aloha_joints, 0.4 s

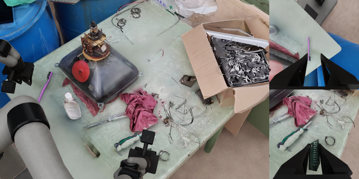R joints -22 98 -59 -116 59 -6 -10, 358 -340 49, 60 35 -72, 49 -87 -1, 29. L joints -99 76 -121 -132 -26 -2 -51, 215 185 117, 3 0 -100, -58 82 -1, 37. Camera 5 -628 1086, 41 41 -82, 70 -71 0
[-1.725, 1.323, -2.104, -2.299, -0.449, -0.036, -0.888, 0.41, -0.392, 1.711, -1.024, -2.021, 1.029, -0.098, -0.176, 0.32]

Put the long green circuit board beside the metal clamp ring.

[-1.725, 1.323, -2.104, -2.299, -0.449, -0.036, -0.888, 0.43, -0.381, 1.695, -1.020, -2.004, 1.022, -0.101, -0.167, 0.27]
